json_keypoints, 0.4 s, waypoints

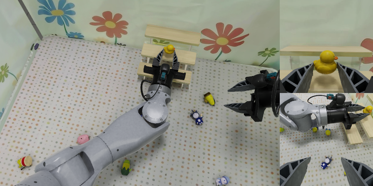R 426 -202 221, 14 66 -74, 98 -21 0, 47. L 616 -16 125, 100 -4 -1, -4 -100 2, 36. Camera 112 -3 819, 43 8 -90, 18 -98 0
{"right": {"points": [409.2, -281.1, 309.8, 392.7, -194.9, 221.3, 458.5, -208.7, 221.1]}, "left": {"points": [496.2, -11.6, 126.2, 615.2, -44.0, 125.8, 617.2, 12.3, 124.8]}}

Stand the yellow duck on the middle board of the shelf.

{"right": {"points": [409.4, -281.1, 310.0, 393.0, -194.9, 221.5, 458.5, -208.7, 221.3]}, "left": {"points": [504.4, -13.4, 130.0, 622.7, -37.5, 116.3, 624.3, 0.2, 115.7]}}
